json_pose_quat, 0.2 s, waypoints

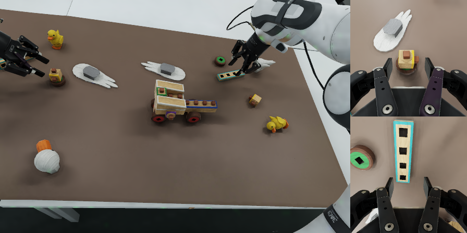R 662 -354 70, -5 28 -96, -92 -40 -7, 53. L 562 348 77, 2 -75 -66, -100 -4 2, 59. Camera 8 11 714, 52 -15 -84, -2 -99 16
{"right": {"position": [0.662, -0.354, 0.070], "rotation": [0.105, -0.830, 0.539, 0.098], "gripper": 0.053}, "left": {"position": [0.562, 0.348, 0.077], "rotation": [0.290, 0.659, -0.630, 0.289], "gripper": 0.059}}

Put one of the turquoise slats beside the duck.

{"right": {"position": [0.688, -0.373, 0.050], "rotation": [0.078, -0.819, 0.558, 0.106]}, "left": {"position": [0.562, 0.348, 0.079], "rotation": [0.287, 0.661, -0.631, 0.286]}}
